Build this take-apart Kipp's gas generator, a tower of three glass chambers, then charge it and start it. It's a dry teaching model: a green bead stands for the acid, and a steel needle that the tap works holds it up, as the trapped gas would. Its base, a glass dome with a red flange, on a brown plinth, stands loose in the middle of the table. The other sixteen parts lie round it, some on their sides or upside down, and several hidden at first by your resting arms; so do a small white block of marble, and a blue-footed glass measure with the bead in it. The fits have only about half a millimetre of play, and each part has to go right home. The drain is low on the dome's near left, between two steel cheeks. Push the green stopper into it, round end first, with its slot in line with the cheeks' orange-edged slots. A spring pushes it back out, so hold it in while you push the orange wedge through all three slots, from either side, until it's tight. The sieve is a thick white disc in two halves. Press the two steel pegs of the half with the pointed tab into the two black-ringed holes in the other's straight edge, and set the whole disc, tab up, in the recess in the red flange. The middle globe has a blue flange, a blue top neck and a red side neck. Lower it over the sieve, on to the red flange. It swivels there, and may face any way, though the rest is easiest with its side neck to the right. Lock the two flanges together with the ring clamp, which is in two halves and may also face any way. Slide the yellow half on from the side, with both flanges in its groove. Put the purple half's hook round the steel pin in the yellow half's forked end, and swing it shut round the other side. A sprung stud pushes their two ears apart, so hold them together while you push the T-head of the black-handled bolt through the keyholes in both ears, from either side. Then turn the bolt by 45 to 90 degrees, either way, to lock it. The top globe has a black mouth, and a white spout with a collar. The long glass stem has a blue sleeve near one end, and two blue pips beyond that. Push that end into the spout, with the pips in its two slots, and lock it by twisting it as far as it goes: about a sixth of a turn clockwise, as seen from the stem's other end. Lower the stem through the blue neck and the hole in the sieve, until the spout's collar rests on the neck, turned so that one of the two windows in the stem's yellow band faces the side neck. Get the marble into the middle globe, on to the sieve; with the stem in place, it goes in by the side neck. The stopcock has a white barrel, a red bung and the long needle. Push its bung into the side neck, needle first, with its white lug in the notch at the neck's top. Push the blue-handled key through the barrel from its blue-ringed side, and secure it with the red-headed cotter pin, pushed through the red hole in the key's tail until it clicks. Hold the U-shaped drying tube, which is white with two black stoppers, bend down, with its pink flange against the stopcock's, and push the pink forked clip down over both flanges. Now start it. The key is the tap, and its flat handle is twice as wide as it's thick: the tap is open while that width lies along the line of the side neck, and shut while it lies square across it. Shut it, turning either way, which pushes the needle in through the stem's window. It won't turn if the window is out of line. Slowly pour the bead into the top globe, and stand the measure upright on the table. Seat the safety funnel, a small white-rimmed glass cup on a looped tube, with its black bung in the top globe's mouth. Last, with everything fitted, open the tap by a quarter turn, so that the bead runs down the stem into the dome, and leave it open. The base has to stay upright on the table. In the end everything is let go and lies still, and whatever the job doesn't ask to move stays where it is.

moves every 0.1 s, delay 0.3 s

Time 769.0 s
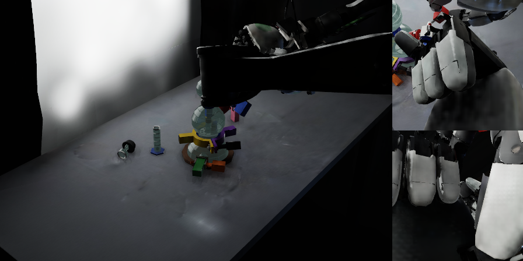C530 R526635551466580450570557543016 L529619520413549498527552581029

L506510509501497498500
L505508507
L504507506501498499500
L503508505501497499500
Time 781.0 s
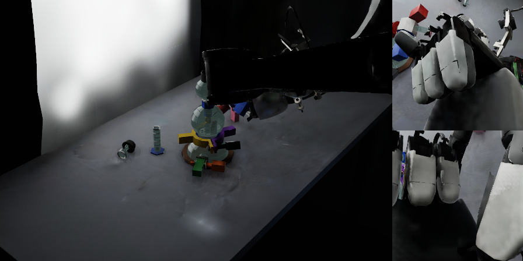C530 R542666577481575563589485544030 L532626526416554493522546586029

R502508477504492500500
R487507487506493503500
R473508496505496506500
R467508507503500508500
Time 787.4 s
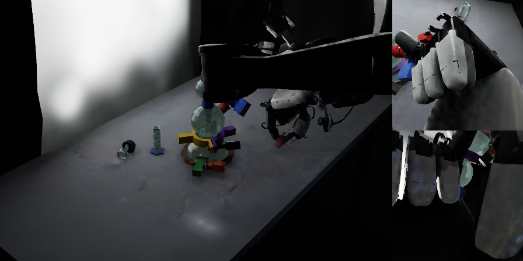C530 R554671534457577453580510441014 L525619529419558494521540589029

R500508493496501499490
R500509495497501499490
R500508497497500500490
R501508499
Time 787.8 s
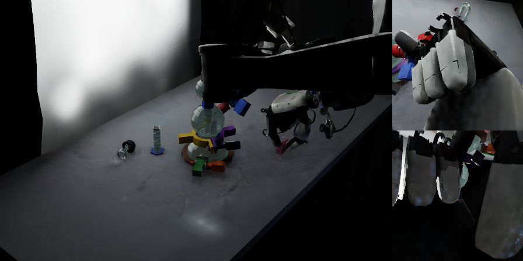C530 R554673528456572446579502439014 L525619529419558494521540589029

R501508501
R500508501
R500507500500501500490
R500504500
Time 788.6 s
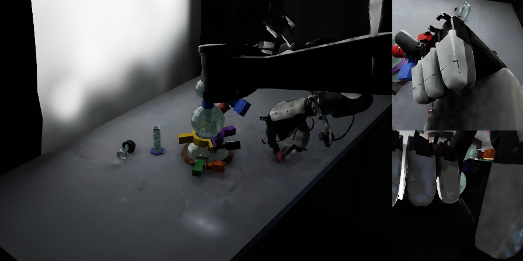C530 R554677527456570444579501438014 L525619529419558494521540589029

R500501501500500500524
R500501501500500500517
R500500500500500500512
R500500500500500500508
R500500500500500500506
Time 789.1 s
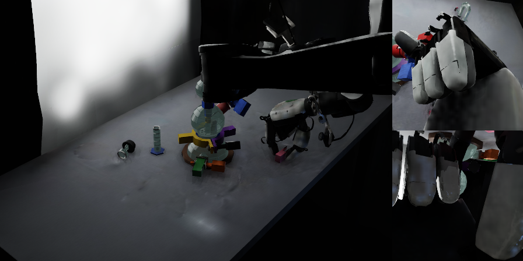C530 R554678527456570444579501438024 L525619529419558494521540589030

R500500500500500500505
R500500500500500500505
hold
hold
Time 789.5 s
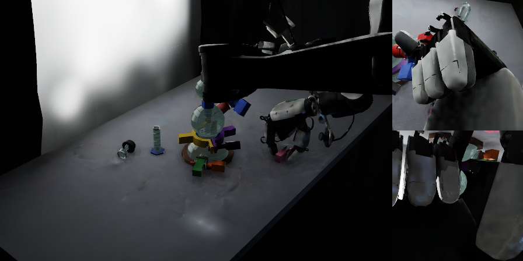C530 R554678527456570444579501438028 L525619529419558494521540589030

hold
R502490503
R504481507
R506473511
R505468516
R503478512
R501489507
R501497502
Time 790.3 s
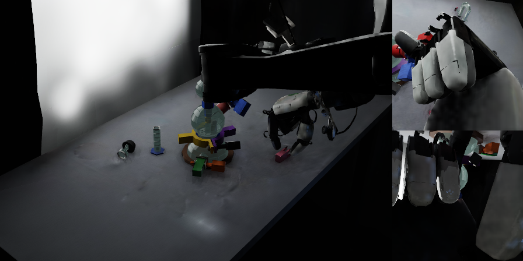C530 R557670529457570443579499439028 L525619529419558494521540589030

hold
hold
hold
hold
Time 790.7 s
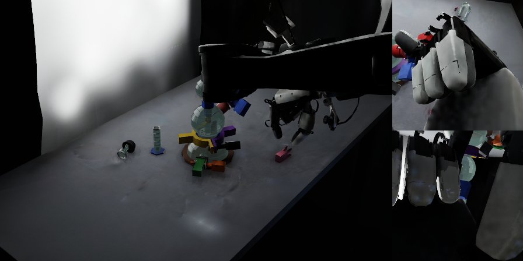C530 R557668531456571445578500438028 L525619529419558494521540589030

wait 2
R497498509501503500500
R495497518501506500500
R493496529501511500500
R492495539502515500500
R493496532502512500500
R493496532502512501500
R493497536502515501500
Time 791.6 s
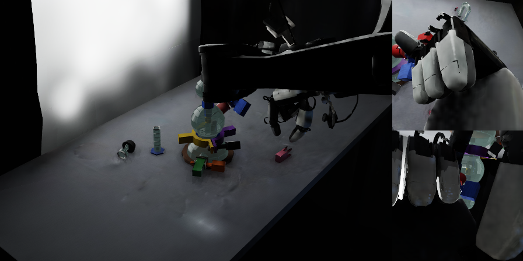C530 R556667538451571449571498429028 L525619529419558494521540589030

R495498529501511501500
R494499530501512502500
R495501535501515501500
R496501526501511501500
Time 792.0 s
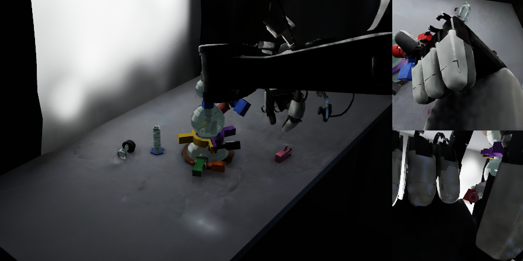C530 R554666550443572460558500419028 L525619529419558494521540589030

R496502527501511501500
R497504533501513501500
R498503526501511501500
R499504529502511502500
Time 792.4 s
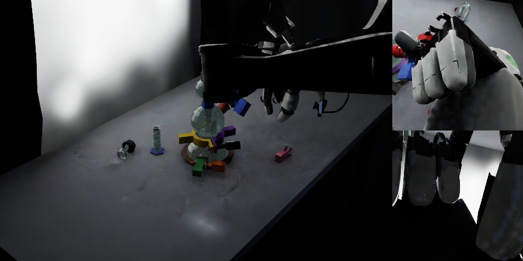C530 R553667561437571469545502411028 L525619529419558494521540589030

R500506533501514502500
R501506527501511500500
R502507528501511501500
R502508528501511502500
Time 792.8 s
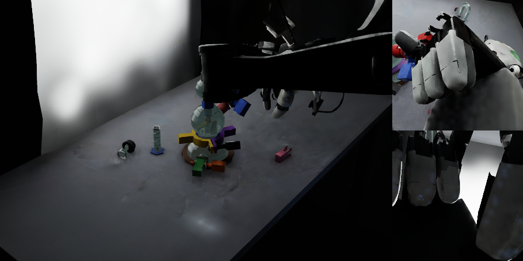C530 R552668571431570480530502405028 L525619529419558494521540589030

R504510528501511501500
R504507518501507500500
R503506514501505500500
R502505514501505500500
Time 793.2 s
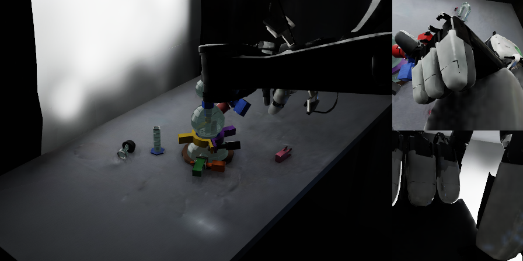C530 R553671581427568491515503401028 L525619529419558494521540589030

R503506514501505500500
R503505513501505501500
R503504510500504500500
R502504509500503500500
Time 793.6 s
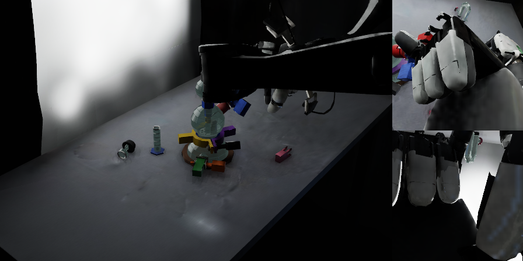C530 R554673586427568496509504400028 L525619529419558494521540589030

R501503509500503500500
R502503509501503500500
R502503509501504500500
R501503505
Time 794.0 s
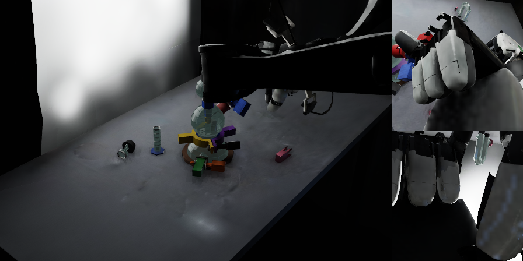C530 R555674590426567500504504400028 L525619529419558494521540589030

R501502503
hold
hold
hold
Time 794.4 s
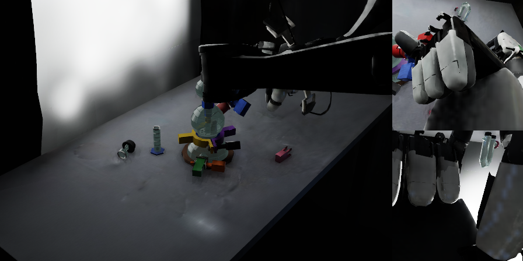C530 R555675591426567502502505400028 L525619529419558494521540589030

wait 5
R491499506499500502500
R482498512499501504500
R474496519500502505500
R467495521500503506500
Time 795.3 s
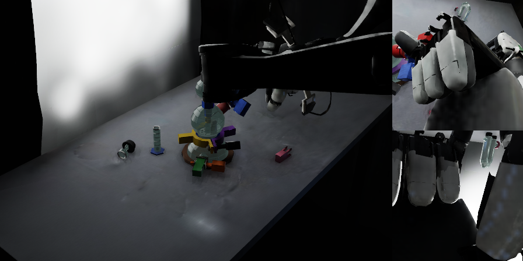C530 R555675593426567503501505400028 L525619529419558494521540589030

R466495521499503506500
R467495521499502506500
R467494521499502506500
R467494521500503506500
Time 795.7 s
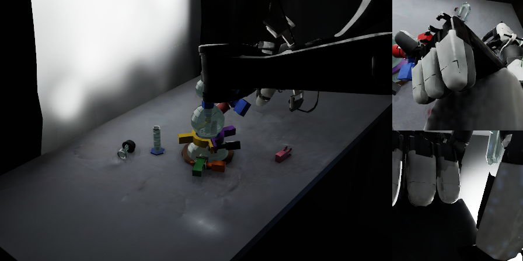C530 R545674601422562506496504400028 L525619529419558494521540589030

R466495521500503506500
R467496519499502506500
R470496515499502505500
R481497508499501503500
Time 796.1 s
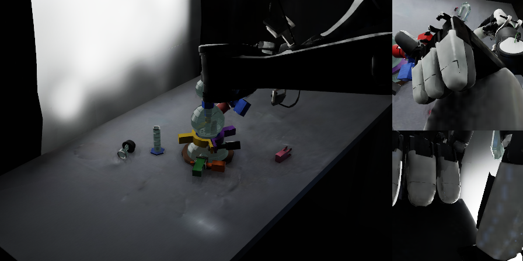C530 R534672610418556509492504400028 L525619529419558494521540589030

R483499505499501503500
R484501505
R483501505
R485500504500500502500
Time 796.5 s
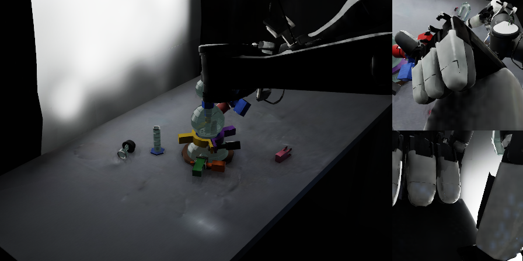C530 R526671615415552510489502401028 L525619529419558494521540589030

R488500502
R491501500
R491502500
R490502500
